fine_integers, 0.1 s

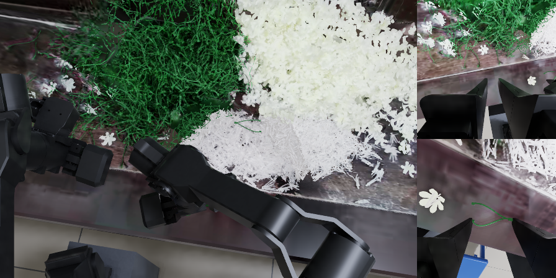R 169 56 25, 0 -5 -100, 39 -92 5, 56. L 208 278 155, 34 -8 -94, -18 -98 2, 16. Camera 2 1 817, 38 6 -92, 15 -99 0
16925,5633,2503,30303,6201,-147,5606,20837,27796,15544,30330,-2714,5458,1591

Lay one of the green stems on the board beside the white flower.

16933,5679,2396,30301,6252,-138,5139,20816,27820,15556,30339,-2715,5467,1550
